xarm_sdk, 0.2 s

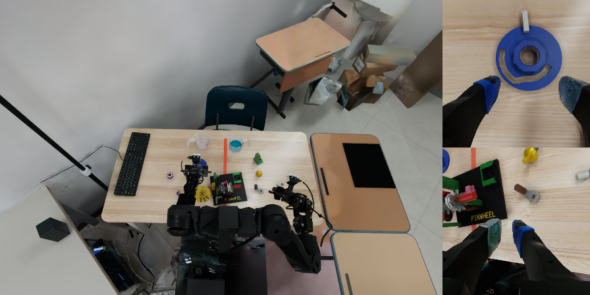R 215 -237 210, 57 33 -75, 0 -91 -41, 10. L 391 159 52, 64 0 -77, -1 -100 0, 57. Camera -172 31 1268, 50 0 -87, 3 -100 2
right.set_servo_cartesian([214.7, -237.2, 210.2, -151.7, -31.1, -15.8])
right.set_gripper_position(96)
left.set_servo_cartesian([390.8, 158.9, 51.8, -179.7, -39.9, -0.8])
left.set_gripper_position(531)

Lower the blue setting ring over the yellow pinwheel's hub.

right.set_gripper_position(89)
left.set_servo_cartesian([391.6, 158.0, 51.1, -180.0, -40.3, -1.1])
left.set_gripper_position(534)
